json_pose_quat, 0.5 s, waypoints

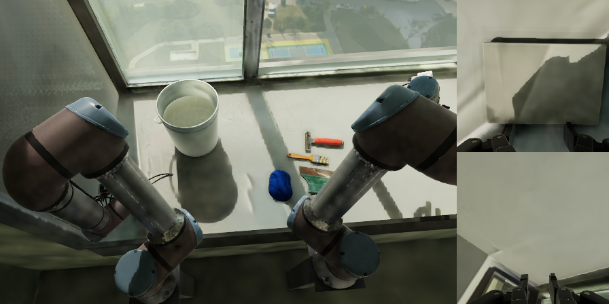R 496 -733 281, 29 -63 -72, 74 63 -25, 27. L 336 444 12, 7 13 -99, -88 47 0, 61. Camera -93 43 1121, 48 -2 -88, -7 -100 -2
{"right": {"position": [0.496, -0.733, 0.281], "rotation": [0.272, 0.347, 0.861, -0.255], "gripper": 0.027}, "left": {"position": [0.336, 0.444, 0.012], "rotation": [0.066, -0.514, 0.854, 0.039], "gripper": 0.061}}

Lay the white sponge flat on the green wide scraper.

{"right": {"position": [0.496, -0.732, 0.281], "rotation": [0.271, 0.347, 0.861, -0.254], "gripper": 0.028}, "left": {"position": [0.326, 0.436, 0.012], "rotation": [0.035, -0.563, 0.825, 0.021], "gripper": 0.060}}
